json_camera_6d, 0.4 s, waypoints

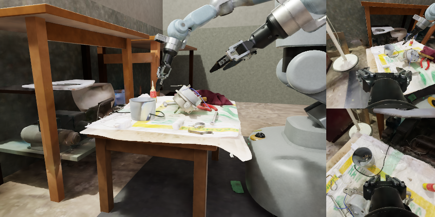R -26 -90 1038, -32 95 -1, -35 -11 93, 20. L 153 -107 634, -66 49 57, 55 -20 81, 104. Camera 230, -1 -98 -20
{"right": {"position": [-0.026, -0.090, 1.038], "rotation": [-0.882, -0.301, -0.362, -0.346, -0.106, 0.932], "gripper": 0.020}, "left": {"position": [0.153, -0.107, 0.634], "rotation": [-0.512, -0.848, 0.138, 0.553, -0.203, 0.808], "gripper": 0.104}}

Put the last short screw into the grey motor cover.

{"right": {"position": [0.004, -0.053, 1.147], "rotation": [-0.945, -0.210, -0.250, -0.210, -0.197, 0.958], "gripper": 0.020}, "left": {"position": [0.153, -0.107, 0.634], "rotation": [-0.512, -0.848, 0.138, 0.553, -0.203, 0.808], "gripper": 0.104}}
